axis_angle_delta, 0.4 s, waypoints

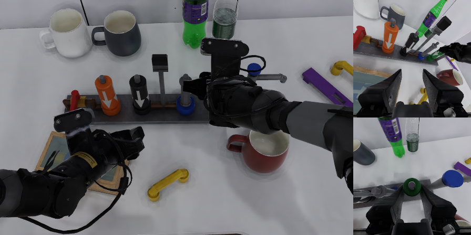R 413 -83 116, 68 -4 -73, -8 -100 -2, 36. L 293 101 108, 74 -36 -57, -5 -87 49, 49. Camera -23 -13 719, 50 3 -86, 2 -100 -2

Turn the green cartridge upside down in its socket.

right position: 0.2 -0.1 -1.3; rotation: -0.25 0.35 -0.90 0.4; gripper: 2.2
left position: 0.0 0.0 0.0; gripper: 5.0
